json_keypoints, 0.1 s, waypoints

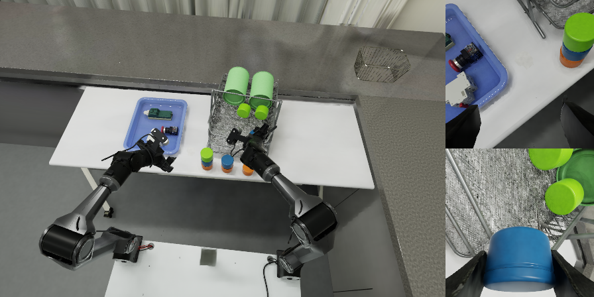R 398 -144 226, 74 -13 -65, 56 -41 72, 51. L 308 194 203, 59 -25 -77, -56 -81 -17, 74. Camera -142 -44 1011, 52 3 -85, 9 -100 2
{"right": {"points": [308.6, -127.8, 304.2, 378.2, -129.2, 200.3, 417.8, -157.9, 251.2]}, "left": {"points": [236.7, 223.5, 294.4, 282.0, 155.6, 194.8, 333.9, 231.8, 210.3]}}

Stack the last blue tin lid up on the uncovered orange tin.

{"right": {"points": [286.3, -124.6, 284.5, 346.8, -142.0, 178.0, 390.7, -135.4, 219.0]}, "left": {"points": [238.2, 223.2, 295.4, 281.9, 155.2, 195.0, 334.7, 231.3, 210.4]}}
